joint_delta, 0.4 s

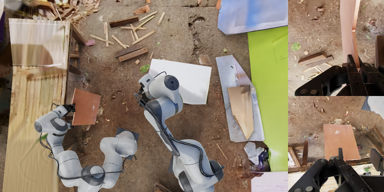R joints 27 -2 13 -87 28 91 -61, 345 194 768, -24 41 -88, -96 -22 16, 50. L joints 11 -34 66 -140 3 129 64, 175 694 478, 46 -7 -89, -8 99 -12, 6. Camera 287 88 1794, 7 8 -99, 28 -96 -6

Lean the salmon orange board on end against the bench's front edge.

R500500500500500500500499 L453534555513464562492494
